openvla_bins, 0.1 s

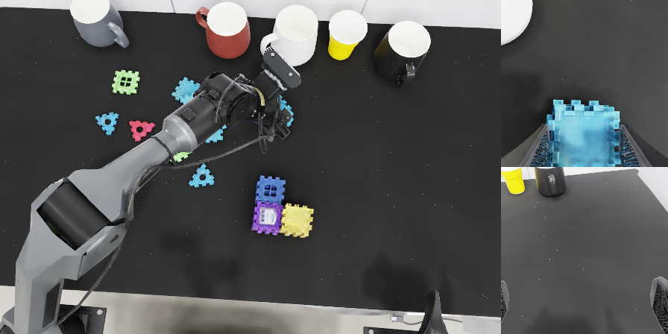R 301 191 566, 19 -72 67, 97 22 -5, 100. L 50 -113 808, 40 -7 92, 62 75 -22, 49. Camera 798, 0 -28 -96

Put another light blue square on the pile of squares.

128 128 128 128 128 128 255 128 128 128 128 128 127 170
